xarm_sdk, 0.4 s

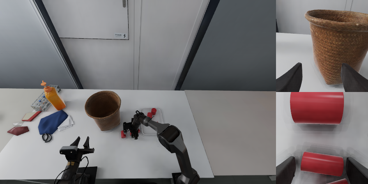R 316 14 18, -4 20 -98, 98 18 0, 70. L 191 297 212, 99 0 -15, 1 -100 4, 53. Camera -59 -5 897, 68 -2 -73, 0 -100 3
right.set_servo_cartesian([315.5, 13.6, 18.1, 180.0, -11.9, 100.5])
right.set_gripper_position(594)
left.set_servo_cartesian([190.8, 297.0, 212.1, 164.5, -80.8, 15.8])
left.set_gripper_position(452)

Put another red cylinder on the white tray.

right.set_servo_cartesian([316.3, 15.0, 16.2, 179.2, -11.6, 101.2])
left.set_servo_cartesian([190.9, 297.1, 212.1, 164.7, -80.8, 15.6])
left.set_gripper_position(458)
